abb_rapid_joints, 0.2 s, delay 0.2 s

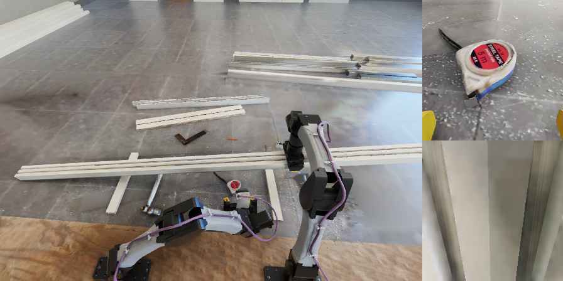R joints -2 116 118 -88 9 88, 396 -345 181, 7 -15 -99, -100 -1 -6, 64. L joints -73 142 100 -25 -63 -65, 294 -129 15, 90 10 -42, 11 -99 0, 92. Camera -123 -26 845, 69 4 -73, 5 -100 0
T_ROB_R: MoveAbsJ [-1.5,116.3,118.5,-88.1,8.9,88.1], vmax, fine, tool0;
T_ROB_R: g_MoveTo 64.0;
T_ROB_L: MoveAbsJ [-72.7,142.4,99.8,-24.7,-63.0,-64.9], vmax, fine, tool0;
T_ROB_L: g_MoveTo 92.3;

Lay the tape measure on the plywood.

T_ROB_R: g_MoveTo 22.6;
T_ROB_L: MoveAbsJ [-69.8,148.2,109.5,-32.7,-72.4,-68.1], vmax, fine, tool0;
T_ROB_L: g_MoveTo 92.7;
